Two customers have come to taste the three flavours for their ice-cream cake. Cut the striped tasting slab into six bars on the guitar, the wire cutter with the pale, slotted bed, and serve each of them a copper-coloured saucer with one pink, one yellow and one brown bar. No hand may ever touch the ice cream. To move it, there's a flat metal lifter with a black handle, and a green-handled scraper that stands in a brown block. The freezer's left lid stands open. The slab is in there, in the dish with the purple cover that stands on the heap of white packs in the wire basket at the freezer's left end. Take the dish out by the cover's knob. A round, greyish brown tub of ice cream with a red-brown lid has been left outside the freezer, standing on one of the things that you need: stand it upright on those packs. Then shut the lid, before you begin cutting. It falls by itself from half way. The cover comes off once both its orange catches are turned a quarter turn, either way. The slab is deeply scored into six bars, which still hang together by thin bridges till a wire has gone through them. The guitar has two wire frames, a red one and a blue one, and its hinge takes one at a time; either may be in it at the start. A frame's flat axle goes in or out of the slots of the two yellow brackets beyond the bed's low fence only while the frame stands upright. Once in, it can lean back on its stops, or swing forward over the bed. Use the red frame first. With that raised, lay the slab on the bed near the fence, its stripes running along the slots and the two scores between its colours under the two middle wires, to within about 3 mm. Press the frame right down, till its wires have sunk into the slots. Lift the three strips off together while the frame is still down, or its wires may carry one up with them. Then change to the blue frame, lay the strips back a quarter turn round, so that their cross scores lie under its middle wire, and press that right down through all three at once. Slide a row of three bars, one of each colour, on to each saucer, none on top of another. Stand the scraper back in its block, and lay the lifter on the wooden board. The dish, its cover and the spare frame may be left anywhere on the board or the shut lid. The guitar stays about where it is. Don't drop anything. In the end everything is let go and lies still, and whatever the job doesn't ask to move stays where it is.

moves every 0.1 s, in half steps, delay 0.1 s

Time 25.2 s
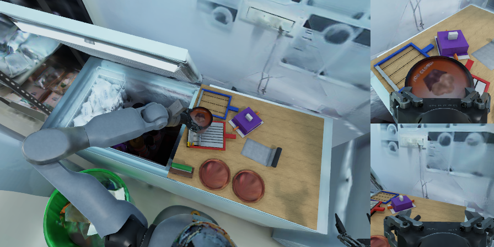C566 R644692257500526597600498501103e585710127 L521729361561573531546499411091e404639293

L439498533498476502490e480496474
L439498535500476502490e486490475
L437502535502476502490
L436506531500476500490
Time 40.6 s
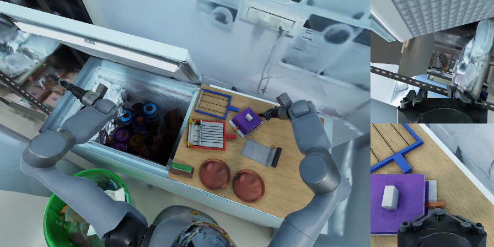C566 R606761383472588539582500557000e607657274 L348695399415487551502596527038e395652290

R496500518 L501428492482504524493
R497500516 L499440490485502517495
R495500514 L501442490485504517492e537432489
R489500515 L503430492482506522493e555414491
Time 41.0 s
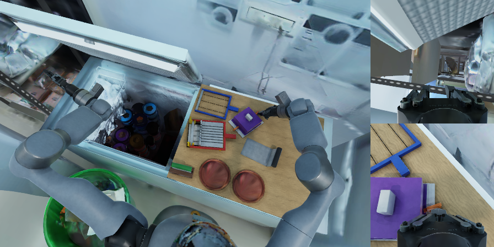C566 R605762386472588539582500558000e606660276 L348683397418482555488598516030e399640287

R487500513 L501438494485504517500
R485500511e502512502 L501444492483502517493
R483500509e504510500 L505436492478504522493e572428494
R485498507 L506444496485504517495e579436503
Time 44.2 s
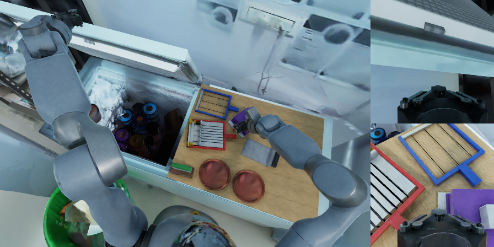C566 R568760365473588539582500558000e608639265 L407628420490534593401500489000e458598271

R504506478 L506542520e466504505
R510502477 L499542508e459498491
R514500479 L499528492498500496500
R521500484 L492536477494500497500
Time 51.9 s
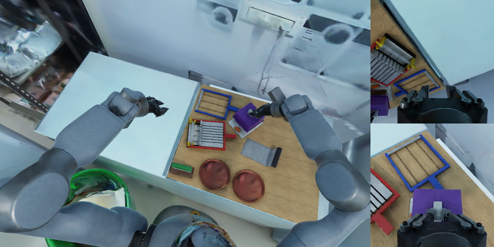C566 R586736373472588538581500558016e604631263 L484707365537581546433489574034e429600257

L563532491494518502500e514508547
L563534491494518502505e512510547
L561534489494518502500
L561534489494518504505
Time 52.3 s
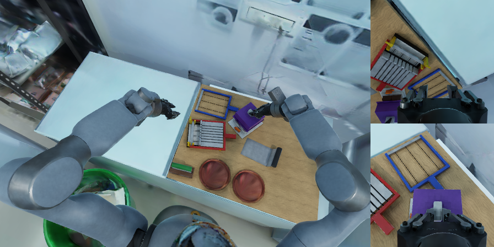C566 R586736374472588538581500558016e604631263 L497714363541583537444491582040e433601266

L563534491494518504500
L563534491496518502500
L561534491496518502500e522516548
L561534487494518502500
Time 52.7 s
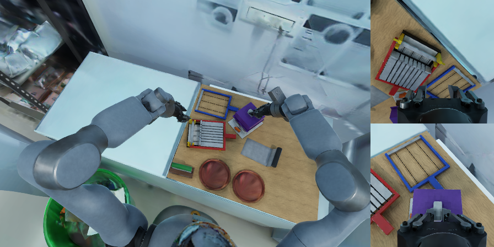C566 R586736374472588538581500558016e604631263 L509720360543585529455492589044e440603275

L563534489494518502500
L563534491496518502500
L563534489496518502500e524524548
L561534489496518504500e520528548
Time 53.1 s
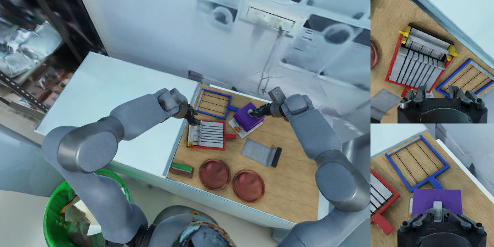C566 R586736374472588538581500558016e604631263 L522727358544587521467494594044e446606284

L561534489496516502500
L563534489496518502500
L561534487496518502500
L561532489496518502500e522538546
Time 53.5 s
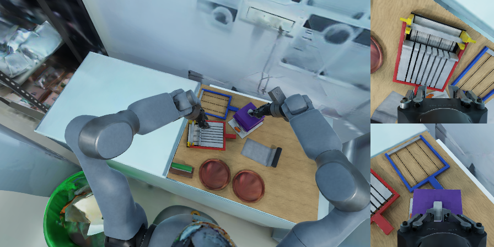C566 R586736374472588538581500558016e604631263 L535734355545589513480496598044e453612293

L561534489498518502500e516542549
L563534489496516500500
L563534485496516502500
L538520493498510502500
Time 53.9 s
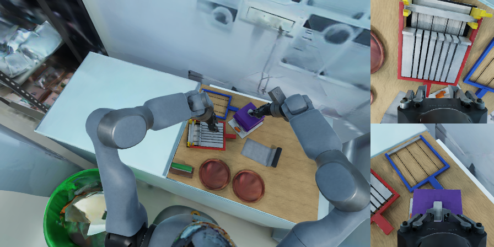C566 R586736374472588538581500558016e604631263 L547741352544590505493498600044e459619301

L532516495500508502500e497534530
L536518495500510502500e495540535
L541522489496510498500
L524512494
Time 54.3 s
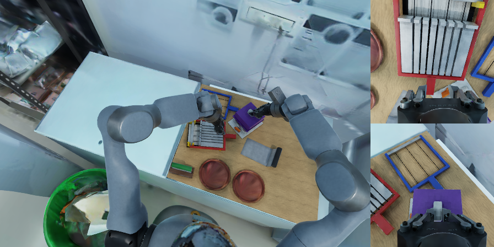C566 R586736374472588538581500558016e604631263 L555745351543590502500498600044e462625307

L518510497500504500500
L520510496500506502500e496528520
L519512492e492534525
L518508495498502498500
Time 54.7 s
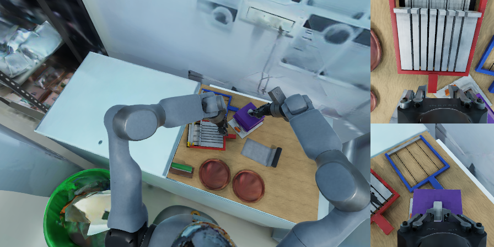C566 R586736374472588538581500558016e604631263 L559747350542591500504498600044e464628309

L514508497
L510508497498504500500
L510508497e497520514
L510506499e493522515
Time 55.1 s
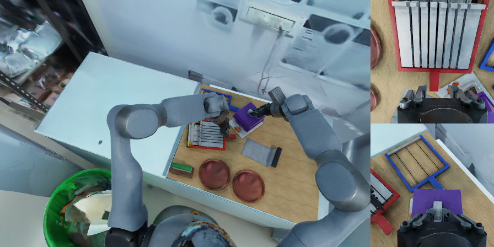C566 R586736374472588538581500558016e604631263 L561748349542591498506499600044e464631311

L510506497500502500500
L508504497
L506504498
L502502498e495510506
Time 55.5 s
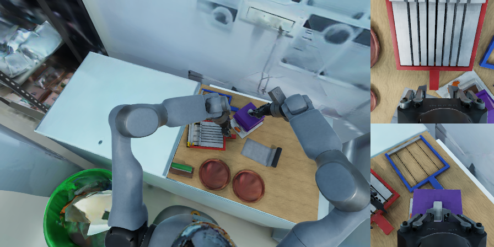C566 R586736374472588538581500558016e604631263 L563749349542591498507499600044e464633313

Le495508506
hold
hold
hold
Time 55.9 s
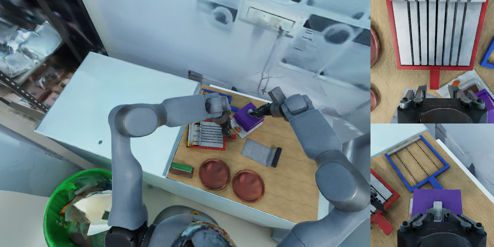C566 R586736374472588538581500558016e604631262 L563749349542591498507499600044e463635313

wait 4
R528492494500498500490 L506518498500502500496
R553482488500494500490 L509536493
R575482490 L511546489498502500491
R576490492502498500490 L511544489498502500493
R573500490500496500490 L508526495500502500461e497528514
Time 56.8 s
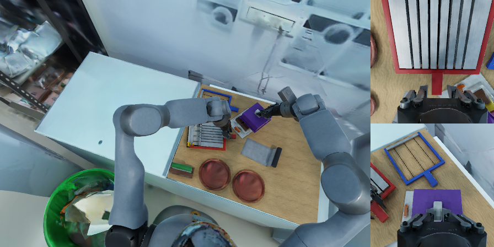C566 R596733371471588538579500561016e607632261 L565756347542591497509499600037e465638315

R575506490 L502508498500502500464e489520511
R576508492500498500490 L502496502500500500477
R575508490 L502498500500500500478
R577512490500498500490 L502498500500500500478
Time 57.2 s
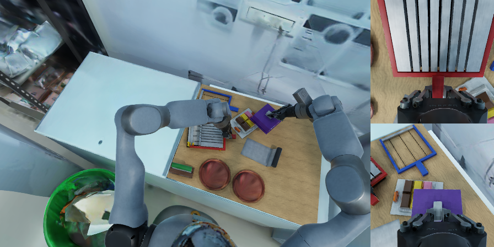C566 R610734369469588536577500564016e611636260 L565758347542591497509499600022e465641317

R575510490 L502498498500500500478
R565512491 L498468500499500490490e462500501
R553512492502500498490 L496438500498500480490e432494498
R546514492 L494424500498500476490
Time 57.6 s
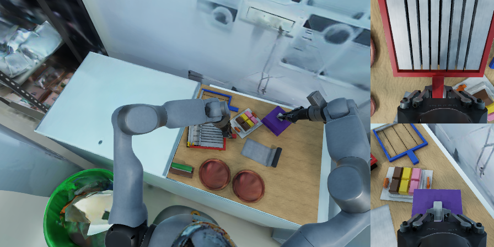C566 R623735367469588536576500565016e614641260 L565754347546589496509500600022e461641317

R534510493 L496450496499502486490
R534514493 L490450499499502486490
R537518491498498500490 L482436500498502480490
R545524488 L478424502498500476490
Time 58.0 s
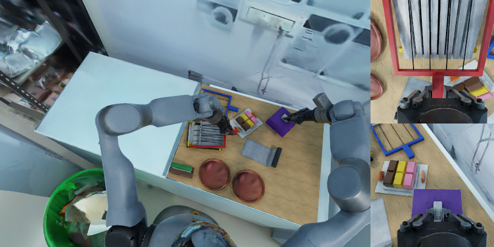C566 R630737366469588536575500566016e616645261 L564742347558582495509500600022e449640316

R534516493 L486452499501500484490
R530516494 L480454500501500484490
R531524491 L470442501498502480490
R539532489 L462432503498500476490
